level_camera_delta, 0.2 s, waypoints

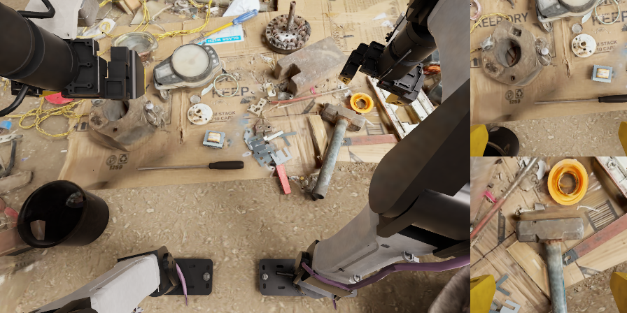R 280 415 333, 7 97 21, 86 5 -50, 86. L -204 271 233, -1 89 45, 100 2 -1, 94. Camera 573, -2 92 39, 100 2 0

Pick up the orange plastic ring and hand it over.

R540550539491529503499
